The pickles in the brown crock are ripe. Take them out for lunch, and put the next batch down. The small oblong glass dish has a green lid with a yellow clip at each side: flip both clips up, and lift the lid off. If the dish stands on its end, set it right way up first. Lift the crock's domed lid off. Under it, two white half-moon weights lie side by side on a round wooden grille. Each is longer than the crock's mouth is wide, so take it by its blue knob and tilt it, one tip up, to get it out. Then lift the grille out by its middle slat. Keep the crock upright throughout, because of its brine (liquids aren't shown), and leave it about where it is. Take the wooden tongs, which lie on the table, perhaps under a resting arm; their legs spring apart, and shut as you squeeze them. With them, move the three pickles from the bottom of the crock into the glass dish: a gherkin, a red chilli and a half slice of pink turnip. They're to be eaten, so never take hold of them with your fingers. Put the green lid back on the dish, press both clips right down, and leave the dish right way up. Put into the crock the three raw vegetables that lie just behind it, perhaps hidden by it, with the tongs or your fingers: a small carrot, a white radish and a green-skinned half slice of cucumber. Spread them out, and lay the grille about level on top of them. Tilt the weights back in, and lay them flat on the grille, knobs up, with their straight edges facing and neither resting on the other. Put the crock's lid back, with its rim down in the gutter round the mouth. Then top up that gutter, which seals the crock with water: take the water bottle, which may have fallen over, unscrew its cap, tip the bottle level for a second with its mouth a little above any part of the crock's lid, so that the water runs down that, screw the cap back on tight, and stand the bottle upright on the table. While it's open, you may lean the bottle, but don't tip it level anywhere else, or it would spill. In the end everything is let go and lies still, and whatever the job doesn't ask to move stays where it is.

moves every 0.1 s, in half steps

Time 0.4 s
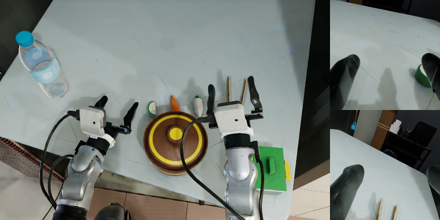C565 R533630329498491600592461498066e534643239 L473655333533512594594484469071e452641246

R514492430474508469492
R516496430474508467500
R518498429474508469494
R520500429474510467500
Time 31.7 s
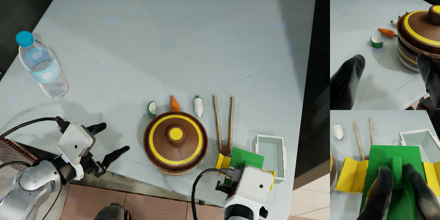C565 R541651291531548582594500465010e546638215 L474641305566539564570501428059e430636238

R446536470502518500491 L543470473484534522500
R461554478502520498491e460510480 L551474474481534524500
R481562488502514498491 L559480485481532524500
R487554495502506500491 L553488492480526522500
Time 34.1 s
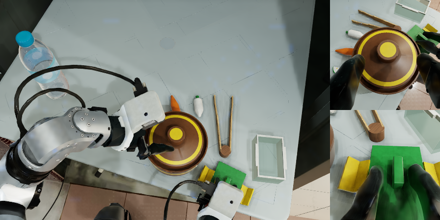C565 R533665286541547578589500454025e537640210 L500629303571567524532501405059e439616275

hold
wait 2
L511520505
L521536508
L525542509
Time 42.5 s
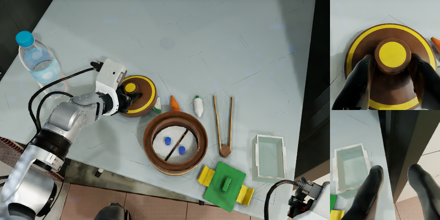C565 R571643282542547578588500453025e558619201 L480659343547564561585486449036e444620274

L502494502500500496465
L502494502500500498465
L502494500500500498465
L502496500
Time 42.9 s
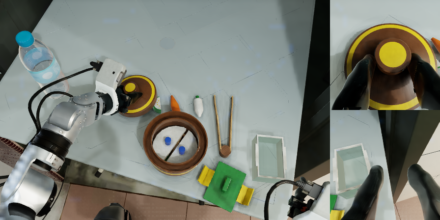C565 R571643282542547578588500453025e558619201 L479659343546564561585486450036e444620275

L502496500
L502496502
L502496502
L502496502
L502496502
L502496502
hold
L481482508503490506490
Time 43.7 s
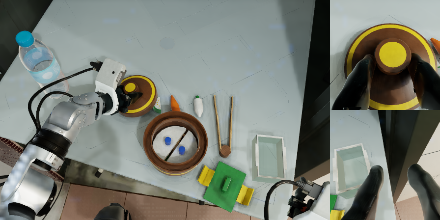C565 R571643282542547578588500453025e558619201 L479659343546564561586486451036e443620275

L461466515504480514490
L448468520506472519490
L448482518506470519490
L458490517508474515490
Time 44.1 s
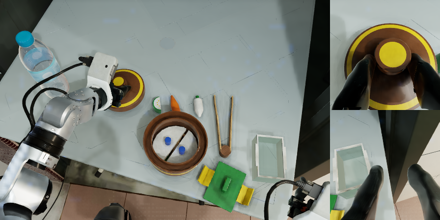C565 R571644282542547578588500453025e558619201 L471655345529567568593496464036e442619275

L469506514505482509490
L481518508503490506490
L485522508503492506490
L485518508505494506490
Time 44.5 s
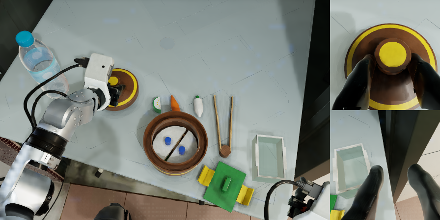C565 R571644282542547578588500453025e558619201 L468658346523567570595499470036e443620274

L489516505503494506490
L489516505503494506490
L492512503503496506490
L493510505504498504490
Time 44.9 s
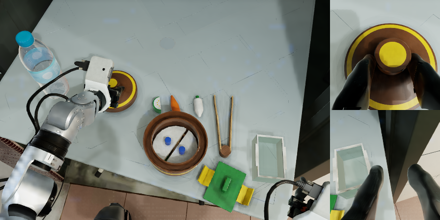C565 R571644282542547578588500453025e558619201 L467660347520568571596500472036e444620274

L494512503
L496510502502500504514
L498504502502500504513
L498504500500500504511
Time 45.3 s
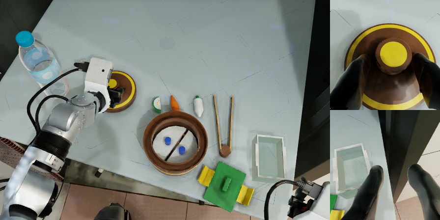C565 R571644282542547578588500453025e558619201 L467661347519567572596501473047e444621274

hold
hold
hold
hold
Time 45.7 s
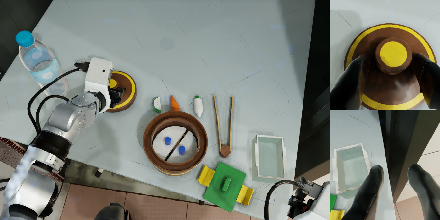C565 R571644282542547578588500453025e558619201 L467661347519567572596502473048e444621274

hold
hold
hold
L504466496500504502500
L507432491500510504500
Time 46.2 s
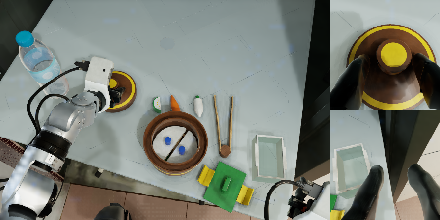C565 R571644282542547578588500453025e558619201 L466659347518567572596504471048e443620274

L520424482499524510500
L529434473498534514500
L534450466496540519495
L536454464496542519495
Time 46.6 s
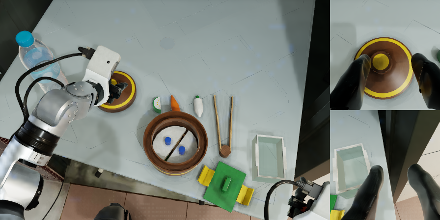C565 R571644282542547578588500453025e558619201 L471647343526569568587513453045e439615276

L534458464496542521495
L530462464494540521500
L530470462494540521500
L526476465494540521500
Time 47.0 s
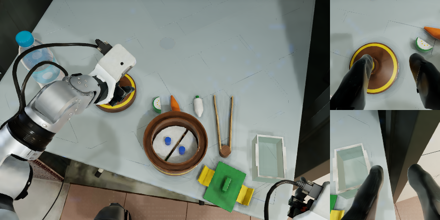C565 R571644282542547578588500453025e558619201 L478639337534574558570522432042e438607278

L524482465497540523495
L523484469499538522495
L523490469499538522495
L523492471498538520500
